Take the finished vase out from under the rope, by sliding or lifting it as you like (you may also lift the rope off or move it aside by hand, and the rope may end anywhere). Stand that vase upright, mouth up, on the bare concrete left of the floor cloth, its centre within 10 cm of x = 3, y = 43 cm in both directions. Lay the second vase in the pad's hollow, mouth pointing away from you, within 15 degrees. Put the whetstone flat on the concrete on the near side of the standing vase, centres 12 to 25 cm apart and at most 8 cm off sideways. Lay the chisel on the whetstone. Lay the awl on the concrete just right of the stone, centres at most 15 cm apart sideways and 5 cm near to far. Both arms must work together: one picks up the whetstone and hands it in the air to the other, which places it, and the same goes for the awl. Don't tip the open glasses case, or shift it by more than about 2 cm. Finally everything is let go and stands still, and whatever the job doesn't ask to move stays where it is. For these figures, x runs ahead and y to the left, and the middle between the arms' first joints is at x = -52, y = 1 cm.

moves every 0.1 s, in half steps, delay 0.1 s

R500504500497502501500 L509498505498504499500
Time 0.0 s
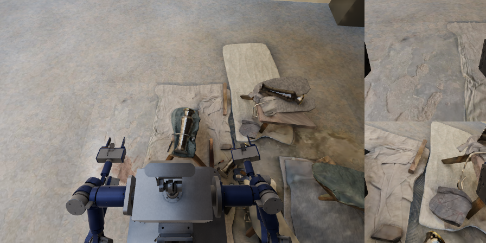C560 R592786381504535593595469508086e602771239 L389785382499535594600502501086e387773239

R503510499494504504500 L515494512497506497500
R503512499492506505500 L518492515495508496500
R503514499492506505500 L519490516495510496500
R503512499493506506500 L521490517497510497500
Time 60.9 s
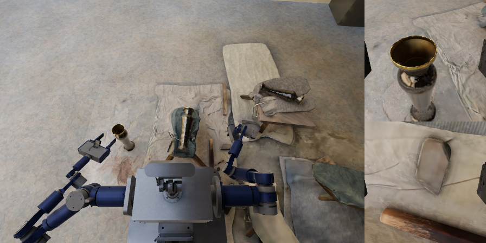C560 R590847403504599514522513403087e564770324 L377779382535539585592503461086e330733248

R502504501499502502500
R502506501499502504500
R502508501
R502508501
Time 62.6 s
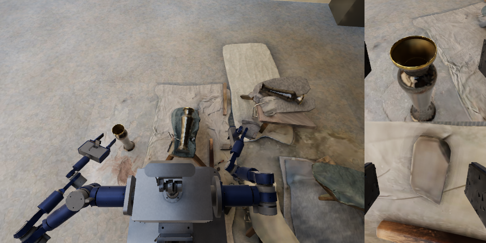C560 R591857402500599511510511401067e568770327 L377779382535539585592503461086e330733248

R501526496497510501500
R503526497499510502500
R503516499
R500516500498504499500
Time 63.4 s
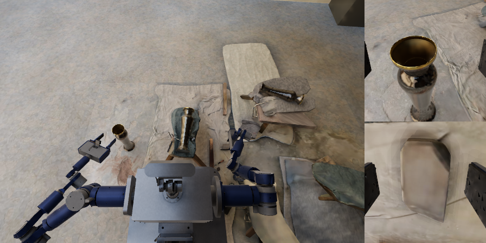C560 R592867402500600510501510400067e570768329 L377779382535539585592503461086e330733248

R500516500
R502514501499502502500
R502514501
R502512501500504500500
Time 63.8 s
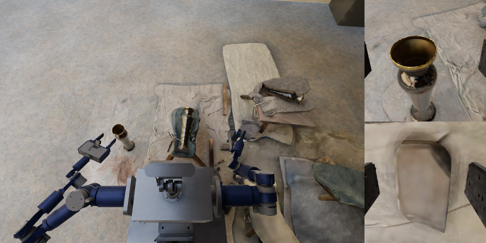C560 R592870402500600509500509400067e572768330 L377779382535539585592503461086e330733248

R500510500
R500506500
R500506500
R502506501
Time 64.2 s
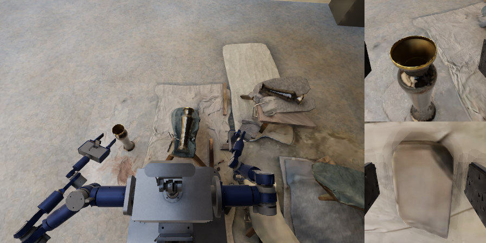C560 R592872402500600509498509400067e573767331 L377779382535539585592503461086e330733248

R502508501
R500508500
R500508500
R500508500
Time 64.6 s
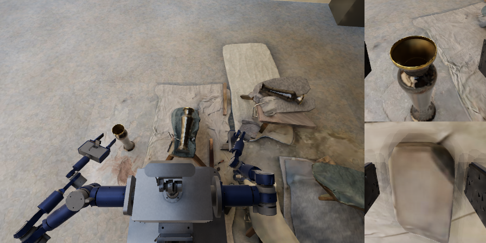C560 R592874402500600509498509400067e574767332 L377779382535539585592503461086e330733248

R501508503
R501508503
R500508500
R500506500
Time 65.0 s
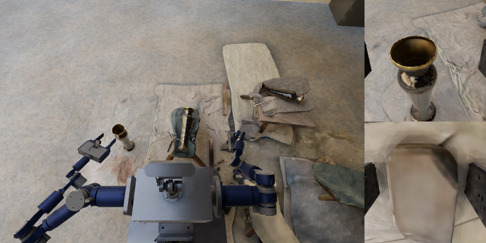C560 R592876402500600509498509400067e575766333 L377779382535539585592503461086e330733248

R502504501
R501504503
hold
hold
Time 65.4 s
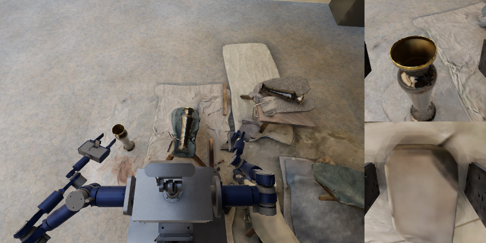C560 R592876402500600508497508400067e576765334 L377779382535539585592503461086e330733248

hold
hold
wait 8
R501500503500500500460
R501500503500500500460
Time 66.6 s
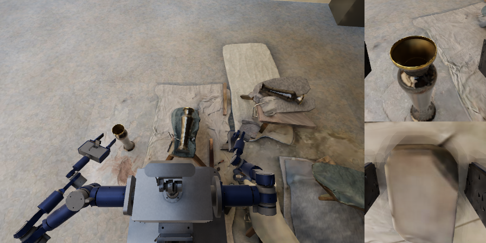C560 R592876402500600508498508400050e576765334 L377779382535539585592503461086e330733248

R507498509503500499460
R498500499500500500460
R499496497500500500460
R500488500 L510496502497502501490
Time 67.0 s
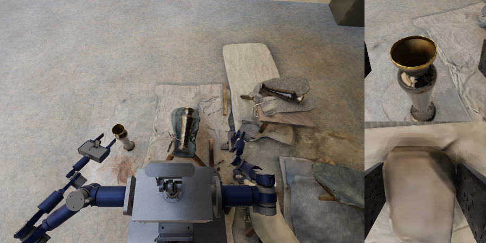C560 R593875403501600509498509400050e575766333 L377779382535539585592503461086e330732249

R500476500e485506490 L520494503497506503490
R498486499 L512496502
R496486499 L512496502497504503500
R496476499 L519494505494506504500
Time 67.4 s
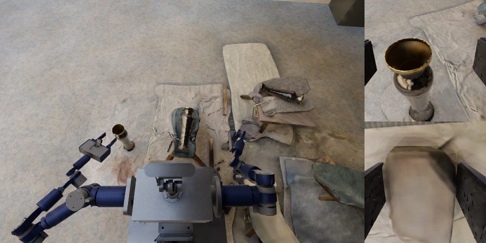C560 R592872402500600509498509400050e573767332 L380778383536542583591504458077e327730252

R496474499 L524492505497506503500
R496474500502500501490 L524492505497506503500
R496474500 L523492507494506504500
R496480499 L518494505497504503500
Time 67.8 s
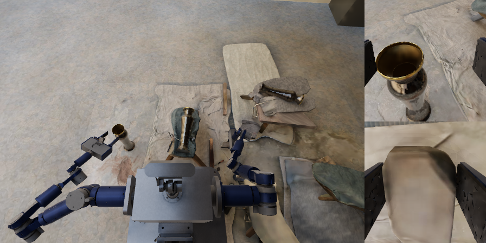C560 R592865403500599510498510401050e570768330 L385776384539546580589505454077e324726258

R494480500502500501490 L518496503497504503500
R493476502504500501490 L521494506497506503500
R493474502503500503490 L524492505497508503500
R492474499 L522492504494506504500
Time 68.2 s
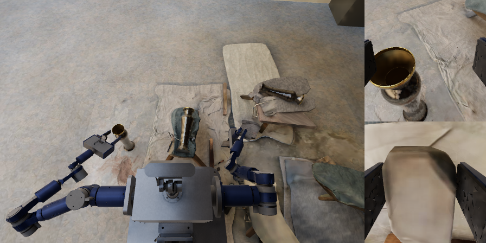C560 R591860403499599512498512401050e567769328 L389775385541548577586506450077e322723264

R492474499504500501490 L522494504494506504500
R493474502 L524494505496506505500
R491474501504500501490 L524492505497506503500
R493478502 L520494503497506503500
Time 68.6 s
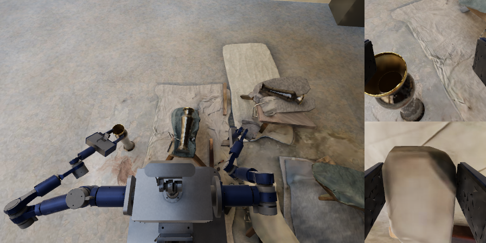C560 R589854403498599514498514401050e564770326 L394773387543552574584507446077e320719271

R492480499503500503490 L518494503497506503500
R491476501 L522492504495506502500
R489476500504500501490 L523494507495506502500
R489476502506500502490 L521494506496506505500
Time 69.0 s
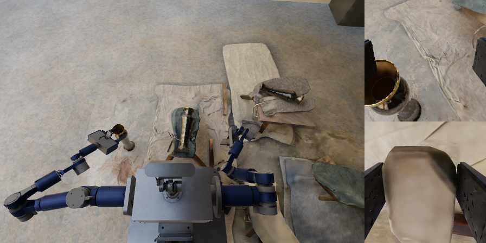C560 R587849403497598517497517401050e562770324 L398772387545556569581506442077e319717277

R489476500506500502490 L522492504496506505500
R489474500504500501490 L522490504497506503500
R489474502503500503490 L524490505497506503500
R491478501503500503490 L519492505497504503500
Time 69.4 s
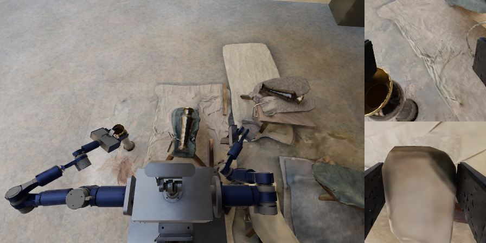C560 R585844403495598520497520402050e559770323 L403770388546559566579507439077e319715284

R491478501506500502490 L519494505497506503500
R489476500 L521492506494506504500
R489476500504500501490 L524490505494506504500
R489474502505500504490 L524490505497506503500
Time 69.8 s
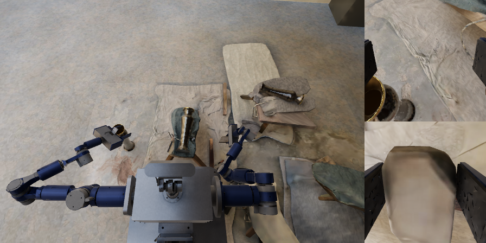C560 R583839403494597523497523403050e557770322 L407769389547563561576507435077e319712291

R489474502505500504490 L521492506497506503500
R489474502 L521492506497506503500
R489476500504500501490 L524492505497506503500
R491478501506500502490 L520492503496506505500
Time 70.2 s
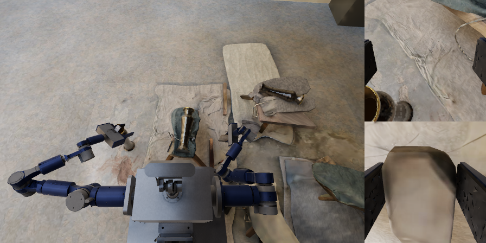C560 R581833404492596527496526404050e554770321 L412767390549565558573507431077e320709298

R489478500 L519492505496506505500
R489476500504500501490 L521492506497506503500e510496530
R489474500506498502490 L522492504497506503500e510496530
R489474502505498504490 L523494502495506502500
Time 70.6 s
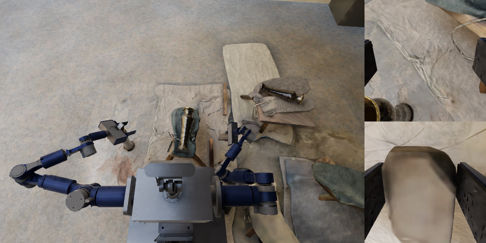C560 R579828404490595530496530405050e552769320 L417765392549568554569507428077e322705305

R489474502505500504490 L524492505496506505500
R490474503 L523490507496506505500
R489474500504500501490 L521492506497506503500
R491478501506500502490 L519492505497504503500
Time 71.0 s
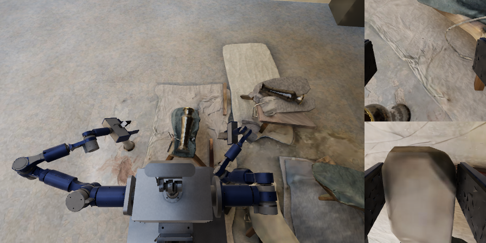C560 R577823404488594532496532405050e551769320 L421763393550571550566507425077e325701312

R491478501 L520494503497506503500
R489476500504500501490 L522492504497506503500
R489474502506500502490 L522492504496506505500
R489474502505500504490 L521492506496506505500
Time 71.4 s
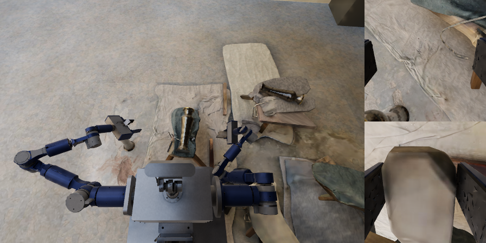C560 R575817404487592536495536407050e549768319 L426762394549574546562506422077e328696318

R489474500505500504490 L521492506497506503500
R489474500 L522492504497506503500
R489474502504500501490 L522492504494506504500
R491478501 L520492503497506503500
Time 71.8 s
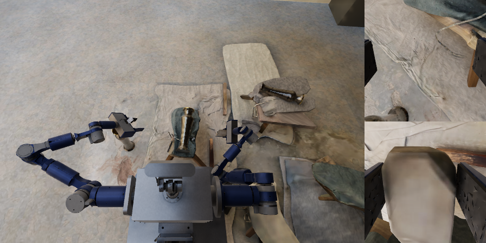C560 R572812404485591538495538408050e547767319 L430760395549577541559505419077e333691324

R491478501506500502490 L522494504499506504500
R489476502506500502490 L521494506498506506500
R489476502503500503490 L521494506498506506500
R489474502503500503490 L524494505499506504500
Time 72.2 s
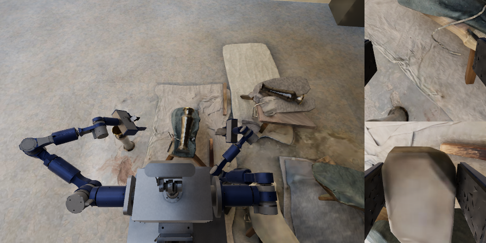C560 R570807404484590541494541409050e545766319 L434760396548580537555505417077e338686329

R489472502506500502490 L524494505499506504500
R489474500506500502490 L522494504498506506500
R489474500506500502490 L524494505498506506500
R490478503 L520494503499506504500
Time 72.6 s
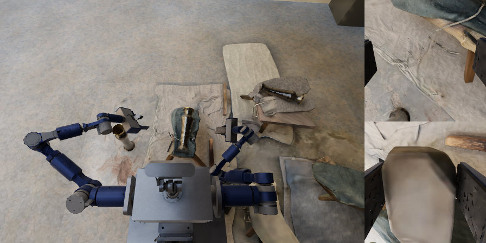C560 R568801404482588545493544411050e544765319 L439758397547582534551506414077e343682334

R489480502501498503490 L520496503500506504500
R484478502503498503490 L525496508500506504500
R483478504 L527496508500508504500
R481478504501500503490 L526496506500508506500
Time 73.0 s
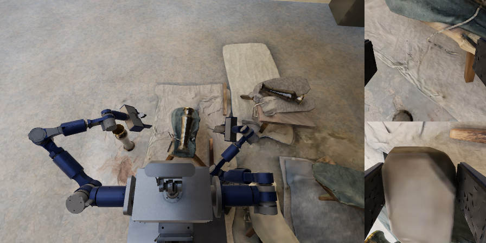C560 R565797405481587546494546411050e542764320 L444757399546583532547508412077e349679338

R482478502503500503490 L526496506502508507500
R484478502 L528494506502508507500
R486480503501500503490 L524496505500506504500
R481484504 L522498504500506504500
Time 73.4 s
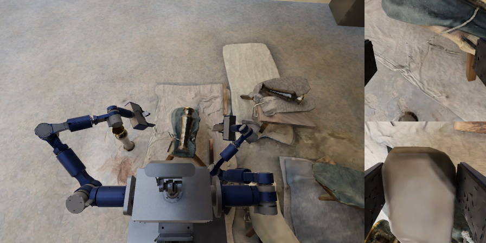C560 R562792405479586547493547412050e540762321 L449756400544585530541511410077e356676342

R477486504499498502490 L523496507502506507500
R477486504 L528496506502506507500
R477486504499498504490 L528496506502508505500
R477488504 L526496506502508505500
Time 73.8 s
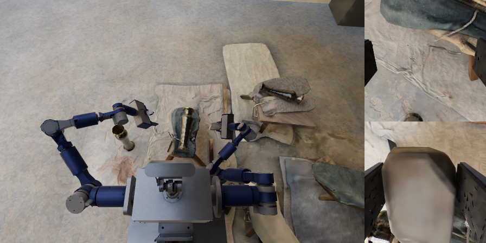C560 R557789406477586546493546411050e539760321 L455755402541586529536514408077e362674345

R477488504 L526496506502508507500
R480488503499500502490 L524498505500506506500
R479490505497498503490 L523498507500506504500
R476490506 L525496508502508505500
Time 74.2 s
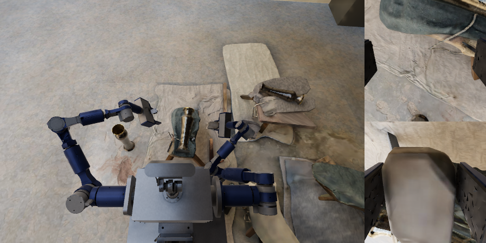C560 R552787407475586545493545411050e537758322 L460754404539588528531516406077e369673348

R474490505497498501490 L526496506502508507500
R474490505 L526496506502506507500
R474490505497498503490 L528496506502506505500
R474490505 L528496506502508505500
